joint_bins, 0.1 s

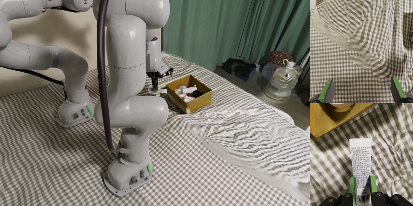R joints 50 3 -12 -149 -4 161 84, 388 35 111, 16 7 -98, -65 -74 -16, 23. L joints 4 -63 5 -160 2 127 11, 355 310 414, 51 1 -86, -4 -100 -4, 87. Camera -293 -703 808, 53 58 -63, 74 -68 -1

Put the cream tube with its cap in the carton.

125 127 121 132 127 124 108 0 128 128 128 128 128 128 128 254
